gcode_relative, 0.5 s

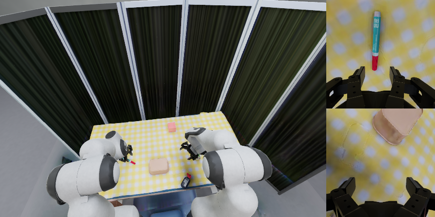R 411 -181 100, 4 52 -85, 72 58 39, 85. L 423 263 93, -2 -16 -99, 89 -45 5, 44. Camera -71 -7 1138, 70 -2 -72, -7 -100 -3

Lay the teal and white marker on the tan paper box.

T1 G91 G1 X10.6 Y-34.4 Z-1.1 A-12.5 B-6.1 C14.1 S85.0
T2 G91 G1 X6.8 Y10.2 Z0.0 A4.9 B0.1 C-2.7 S44.4
